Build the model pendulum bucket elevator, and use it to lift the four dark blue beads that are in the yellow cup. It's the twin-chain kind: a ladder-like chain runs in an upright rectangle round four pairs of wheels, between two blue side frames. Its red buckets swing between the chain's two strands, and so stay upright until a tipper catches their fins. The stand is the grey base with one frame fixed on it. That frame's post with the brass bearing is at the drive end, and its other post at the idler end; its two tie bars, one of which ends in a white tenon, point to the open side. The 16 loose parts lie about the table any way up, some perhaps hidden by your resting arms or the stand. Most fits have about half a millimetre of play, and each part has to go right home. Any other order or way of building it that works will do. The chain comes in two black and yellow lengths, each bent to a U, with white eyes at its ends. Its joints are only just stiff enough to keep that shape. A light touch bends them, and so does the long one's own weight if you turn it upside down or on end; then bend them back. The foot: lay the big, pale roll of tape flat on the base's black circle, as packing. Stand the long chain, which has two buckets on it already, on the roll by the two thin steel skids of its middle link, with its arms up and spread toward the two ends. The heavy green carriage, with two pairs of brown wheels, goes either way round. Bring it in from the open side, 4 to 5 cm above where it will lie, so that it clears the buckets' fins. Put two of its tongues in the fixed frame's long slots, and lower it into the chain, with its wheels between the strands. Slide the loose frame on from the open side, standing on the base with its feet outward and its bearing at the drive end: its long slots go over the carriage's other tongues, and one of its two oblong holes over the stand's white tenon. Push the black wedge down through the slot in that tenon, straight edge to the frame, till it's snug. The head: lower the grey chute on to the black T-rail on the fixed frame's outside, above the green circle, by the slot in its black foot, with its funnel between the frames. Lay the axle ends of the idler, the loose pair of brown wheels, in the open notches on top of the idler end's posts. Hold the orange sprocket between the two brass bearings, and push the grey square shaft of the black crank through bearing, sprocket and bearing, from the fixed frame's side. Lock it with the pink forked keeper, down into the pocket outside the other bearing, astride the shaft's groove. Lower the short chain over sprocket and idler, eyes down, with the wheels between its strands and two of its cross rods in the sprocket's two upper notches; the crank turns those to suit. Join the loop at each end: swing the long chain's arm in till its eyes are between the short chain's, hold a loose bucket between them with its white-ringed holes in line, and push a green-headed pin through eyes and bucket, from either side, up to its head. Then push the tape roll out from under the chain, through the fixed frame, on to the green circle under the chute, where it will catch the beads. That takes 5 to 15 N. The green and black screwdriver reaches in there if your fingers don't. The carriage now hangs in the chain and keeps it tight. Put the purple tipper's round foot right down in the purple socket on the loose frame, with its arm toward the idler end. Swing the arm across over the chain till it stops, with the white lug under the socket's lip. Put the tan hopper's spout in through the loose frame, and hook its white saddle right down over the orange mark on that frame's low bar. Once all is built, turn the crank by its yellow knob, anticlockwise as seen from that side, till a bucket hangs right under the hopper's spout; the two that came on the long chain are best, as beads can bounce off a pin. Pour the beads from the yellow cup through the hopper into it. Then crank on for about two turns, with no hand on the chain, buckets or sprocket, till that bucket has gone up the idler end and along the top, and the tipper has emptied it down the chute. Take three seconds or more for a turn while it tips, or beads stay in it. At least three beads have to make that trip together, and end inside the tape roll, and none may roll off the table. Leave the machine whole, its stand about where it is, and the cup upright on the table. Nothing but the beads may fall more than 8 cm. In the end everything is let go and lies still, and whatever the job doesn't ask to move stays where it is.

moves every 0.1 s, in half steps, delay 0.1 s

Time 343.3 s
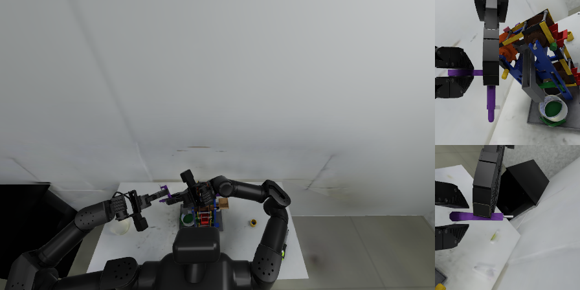C548 R443730361422560514547544577028e575706344 L443719367553555565421560514011e355695269

R496502502
hold
hold
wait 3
R499500502500500500471
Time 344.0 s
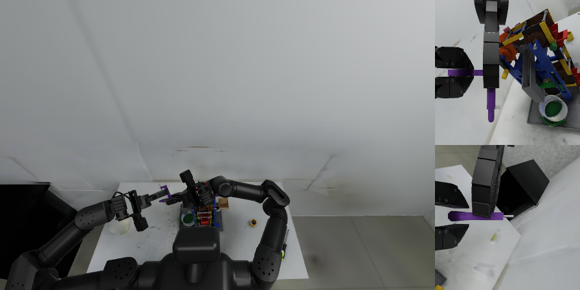C548 R443731361422561514547544576028e575706344 L443719367553555565421560514011e355695269

R499500502500500500471
R500500500500500500480
R500500500500500500484
R500500500500500500484
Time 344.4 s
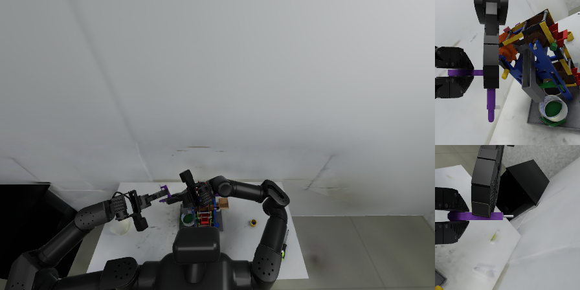C548 R442731361422560514547544576016e574706344 L443719367553555565421560514011e355695269

R500500500500500500484
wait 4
L500500500500500500522
L500500500500500500522
L500500500500500500519
L500500500500500500508
hold
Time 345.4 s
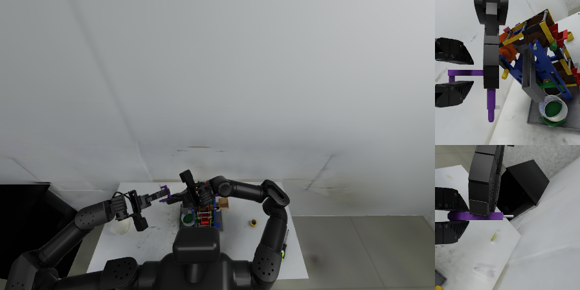C548 R442731361422560514547544576016e574706344 L443719367553555565421560514030e355695269

hold
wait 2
L485486483
L469470463
R512490500504486493490 L451466465494496498500
